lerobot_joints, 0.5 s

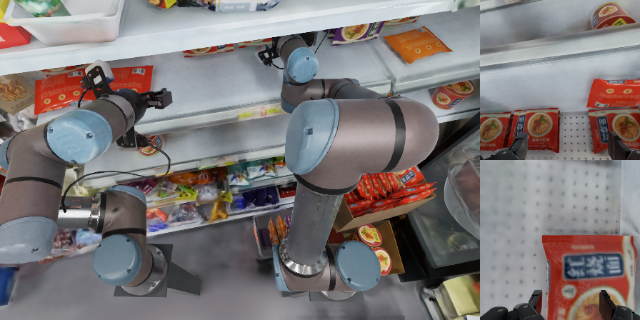R joints 91 -70 107 -204 -80 -92, 734 -107 133, 95 21 -22, -21 -4 -98, 67. L joints 11 -148 126 -86 -35 -69, 373 230 180, 84 -1 -55, 0 100 -1, 88. Camera -97 -25 678, 48 3 -87, 2 -100 -2
{"right_j1.pos": 91.1, "right_j2.pos": -70.0, "right_j3.pos": 106.6, "right_j4.pos": -203.8, "right_j5.pos": -79.8, "right_j6.pos": -91.7, "right_grip.pos": 76, "left_j1.pos": 11.1, "left_j2.pos": -148.0, "left_j3.pos": 126.4, "left_j4.pos": -85.7, "left_j5.pos": -35.4, "left_j6.pos": -69.4, "left_grip.pos": 100}

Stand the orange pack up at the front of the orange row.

{"right_j1.pos": 67.5, "right_j2.pos": -82.0, "right_j3.pos": 120.1, "right_j4.pos": -196.6, "right_j5.pos": -57.9, "right_j6.pos": -101.4, "right_grip.pos": 47, "left_j1.pos": 11.1, "left_j2.pos": -148.0, "left_j3.pos": 126.4, "left_j4.pos": -85.7, "left_j5.pos": -35.4, "left_j6.pos": -69.4, "left_grip.pos": 100}
